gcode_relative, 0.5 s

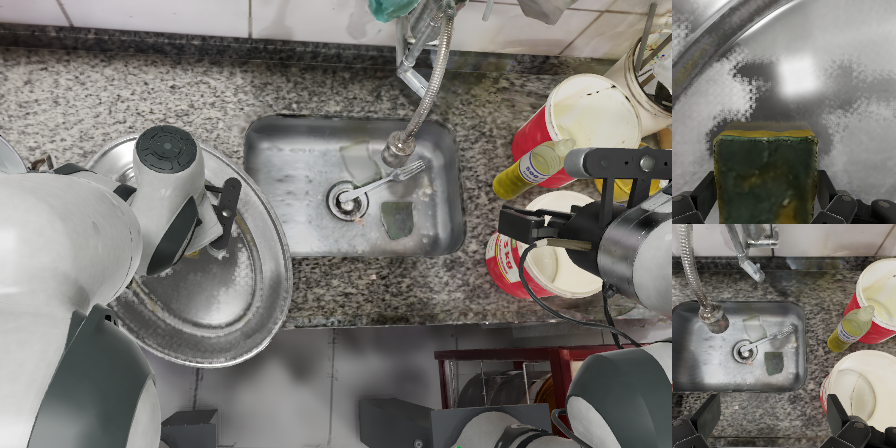R 344 -231 507, 46 0 -89, 0 -100 0, 89. L 407 252 147, -5 9 -99, -98 21 6, 81. Camera 181 123 1084, 24 -16 -96, -4 -99 16

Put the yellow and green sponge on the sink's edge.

T2 G91 G1 X0.8 Y2.7 Z37.5 A-3.6 B0.7 C0.4 S89.2
